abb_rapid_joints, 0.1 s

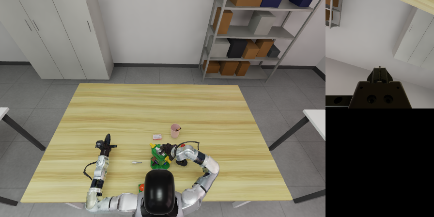R joints -80 -57 46 -19 -55 -55 44, 306 -11 254, 56 51 -65, 68 -73 1, 12. L joints -3 67 3 -2 -85 -3 0, 370 316 266, 100 0 10, 3 94 -33, 0. Camera -130 5 1116, 65 -2 -76, 0 -100 3
T_ROB_R: MoveAbsJ [-80.0,-57.5,46.2,-19.2,-54.9,-55.0,43.7], vmax, fine, tool0;
T_ROB_R: g_MoveTo 12.2;
T_ROB_L: MoveAbsJ [-2.9,66.5,3.2,-2.2,-84.6,-3.4,0.2], vmax, fine, tool0;
T_ROB_L: g_MoveTo 0.0;

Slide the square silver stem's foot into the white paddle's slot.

T_ROB_R: MoveAbsJ [-80.2,-57.0,46.1,-19.8,-54.5,-55.0,43.5], vmax, fine, tool0;
T_ROB_R: g_MoveTo 0.0;
